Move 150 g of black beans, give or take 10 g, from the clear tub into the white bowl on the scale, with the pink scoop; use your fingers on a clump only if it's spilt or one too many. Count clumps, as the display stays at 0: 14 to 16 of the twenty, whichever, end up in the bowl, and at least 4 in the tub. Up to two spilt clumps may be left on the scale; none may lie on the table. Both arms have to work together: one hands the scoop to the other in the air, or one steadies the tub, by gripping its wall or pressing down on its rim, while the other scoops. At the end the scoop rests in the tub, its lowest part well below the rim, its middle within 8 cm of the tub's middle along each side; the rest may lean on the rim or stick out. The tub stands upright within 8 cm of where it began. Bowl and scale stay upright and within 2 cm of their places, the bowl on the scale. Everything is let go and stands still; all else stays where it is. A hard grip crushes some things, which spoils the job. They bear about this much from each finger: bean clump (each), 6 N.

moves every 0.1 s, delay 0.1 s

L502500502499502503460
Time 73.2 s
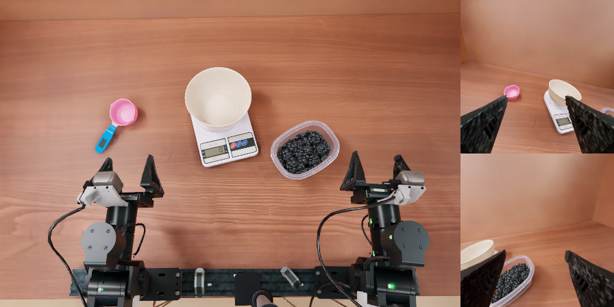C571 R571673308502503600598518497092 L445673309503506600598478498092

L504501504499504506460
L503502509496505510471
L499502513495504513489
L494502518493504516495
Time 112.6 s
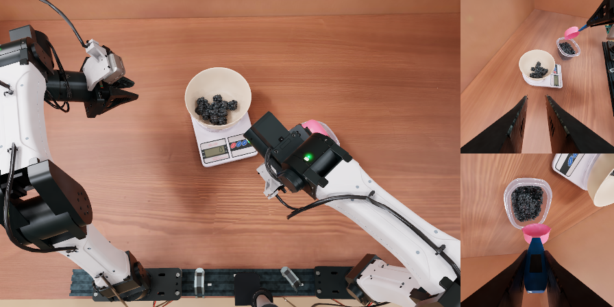C571 R537675315530580552439475575027 L447665342574562525532500405030

R509500501500500495490
R509500501500500495490
R509499501501500495490
R508499501501500495490
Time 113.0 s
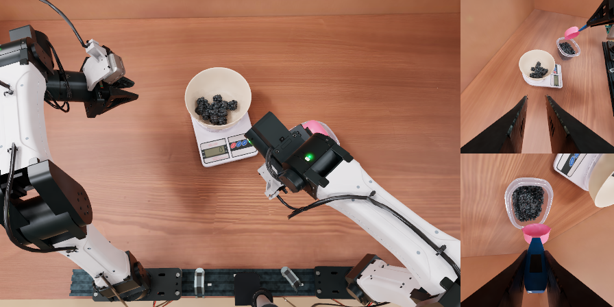C571 R537675314530580551438476575027 L447665342574562525532500405030

R507498501501501496490
R505498501501501497490
R503499501
hold
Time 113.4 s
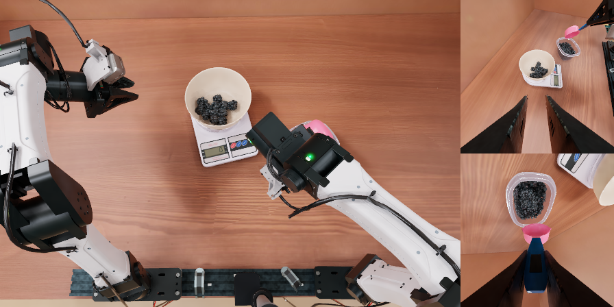C571 R539675315533579552438476575027 L447665342574562525532500405030

hold
hold
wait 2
R502502502502501498490
R505504503505502496490
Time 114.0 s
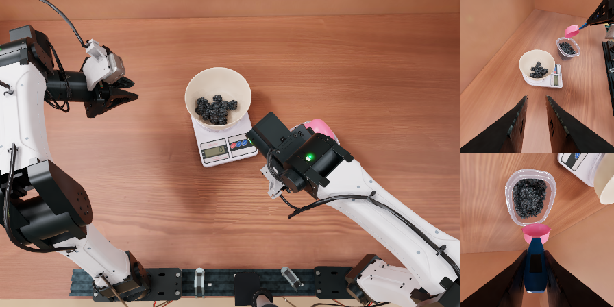C571 R539675315534578552438477575027 L447665342574562525532500405030

R506514503506503493490
R503520504508503492490
R499528502507502492490
R494534499506500492490
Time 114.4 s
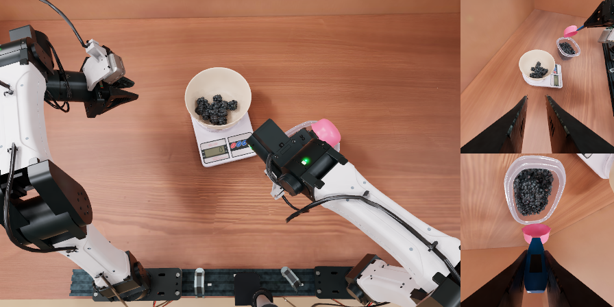C571 R542680316541572556438477575027 L447665342574562525532500405030

R492536497503499493490
R491535496501498495490
R492529497500498497490
R493525497
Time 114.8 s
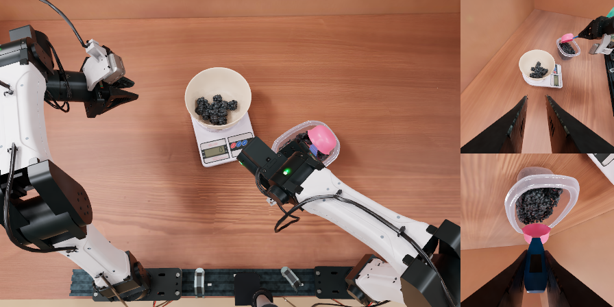C571 R540691315544568558436478574027 L447665342574562525532500405030

R495522495497498500490
R494520494495498501490
R492516492492496505490
R490516491489494509490
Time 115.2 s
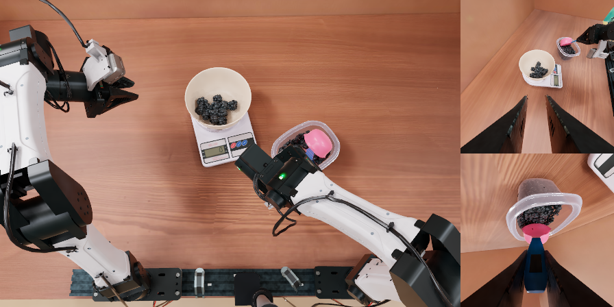C571 R540695314543570557435480573027 L447665342574562525532500405030

R491513489489491518490
R492507489490489526490
R495504487490488532490
R493505487491487535490
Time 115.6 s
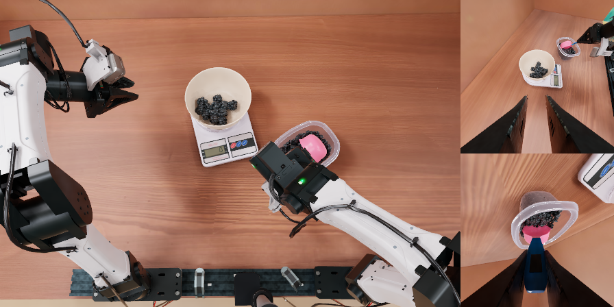C571 R541696312523580556437468571027 L447665342574562525532500405030

R492505487492486537490
R489505486492485538490
R487503488491485538490
R486502489491485538490
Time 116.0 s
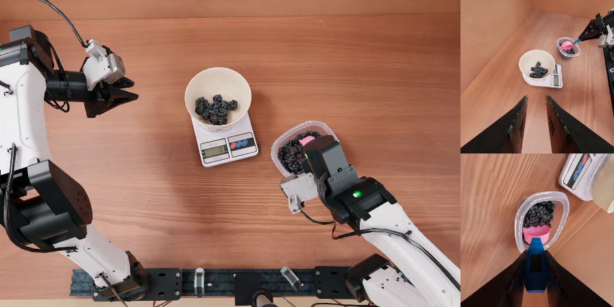C571 R546695312497583556448451570027 L447665342574562525532500405030

R485500491488487538490
R484497492487488538490
R483495495484490538490
R484491498484493539490
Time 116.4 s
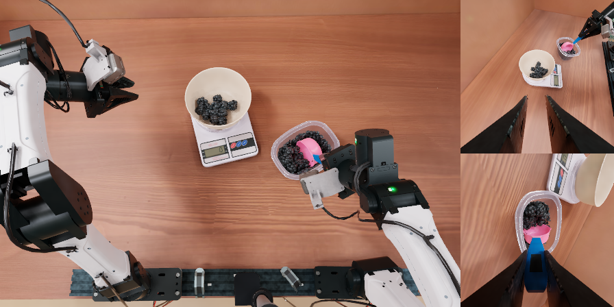C571 R550696312466582547468443576027 L447665342574562525532500405030

R485491499485498540490
R489491499486504540490
R491492497489508538490
R493493496492511537490
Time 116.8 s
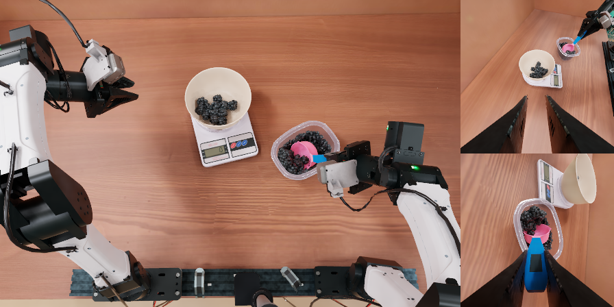C571 R552697312444573539492448585027 L447665342574562525532500405030

R494491494496510534490
R496488496499508532490
R498480500499505527490
R500473503499502524490
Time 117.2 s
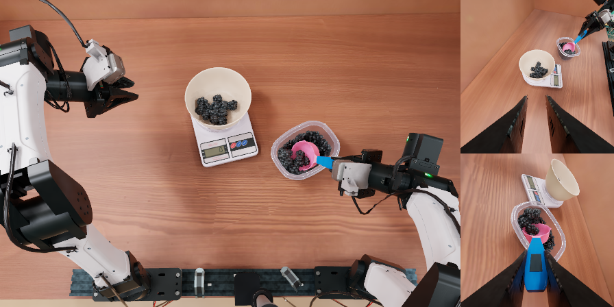C571 R556697311435560546516452586027 L447665342574562525532500405030

R499468505499501520490
R500464510502500515490
R500467511503500511490
R499472510504499508490
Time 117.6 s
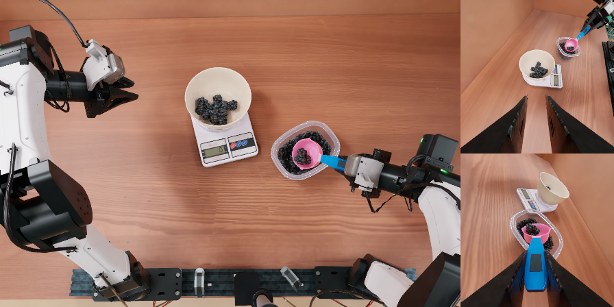C571 R557691310429555545525461588027 L447665342574562525532500405030

R498480509504499507490
R497484508504498506490
R497485508504498506490
R497486508504498506490
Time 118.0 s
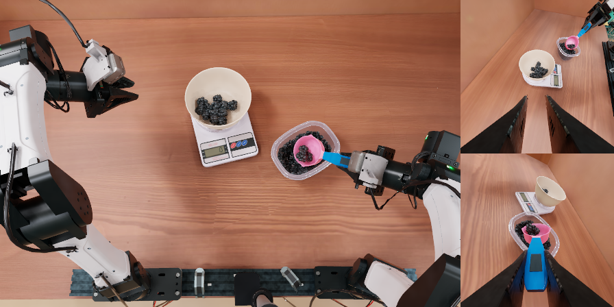C571 R557689311429555544526462589027 L447665342574562525532500405030

R497486508505499506490
R497487507504499506490
R497488505503499506490
R497491504502499505490
